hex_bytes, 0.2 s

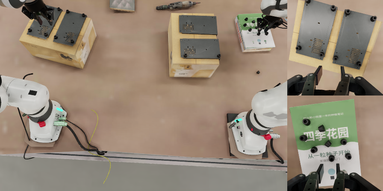R 688 1100 777, 1 100 -2, 100 -1 -4, 32. L -452 911 681, 0 100 0, 100 0 -3, 44. Camera 1205, 1 94 33, 100 -1 0

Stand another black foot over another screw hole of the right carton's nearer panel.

806807833800800800A07800800800800800800805
